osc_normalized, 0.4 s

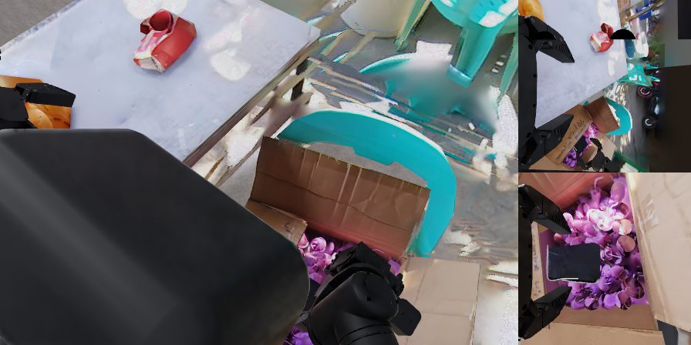R 356 8 -163, -1 34 -94, -100 -6 -1, 108. L 268 456 129, 75 -30 -59, -36 -93 1, 108. Camera 46 -109 781, 42 35 -84, 64 -77 0

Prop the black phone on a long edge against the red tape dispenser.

[-0.022, 0.059, -0.120, 0.003, 0.004, 0.002, -1.00, 0.000, 0.000, 0.000, 0.000, 0.000, 0.000, -1.00]
